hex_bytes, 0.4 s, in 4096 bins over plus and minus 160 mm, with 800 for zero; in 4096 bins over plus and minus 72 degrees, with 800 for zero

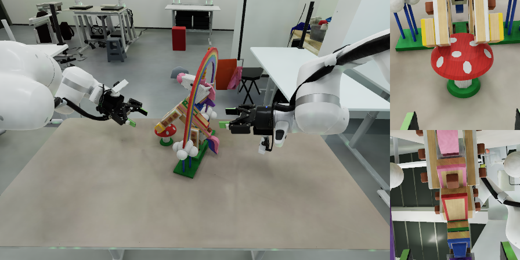R 103 400 585, -91 25 34, -35 0 -94, 82. L -211 502 704, 87 36 -34, -37 1 -93, 82. Camera 584, 1 61 79, 100 -2 0

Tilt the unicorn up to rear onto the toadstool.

done
